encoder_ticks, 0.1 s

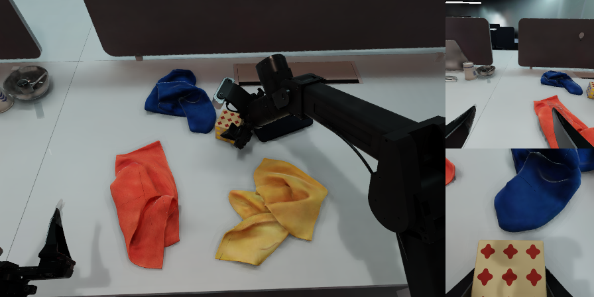R joints 20 138 115 -34 -28 -39, 523 -24 28, 26 61 -75, 91 -41 -2, 54. L joints 1 1 1 4 1 0, 246 298 175, 100 0 1, 0 -100 1, 88. Camera 80 12 593, 56 -2 -83, -4 -100 0
2277,3621,3360,1666,1733,1607,54,2061,2054,2059,2096,2060,2052,88

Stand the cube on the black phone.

2274,3613,3372,1645,1736,1605,40,2061,2054,2059,2096,2060,2052,88
